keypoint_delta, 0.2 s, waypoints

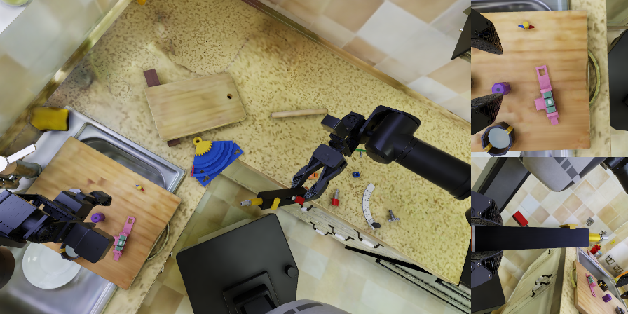R 280 668 25, -60 29 -74, -44 65 61, 32. L -260 689 -25, 10 99 -4, -51 2 -86, 55. Camera 799, 14 97 19, 99 -14 0

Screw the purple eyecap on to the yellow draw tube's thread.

R504497502492523517519481478 L493501495494500497498501505
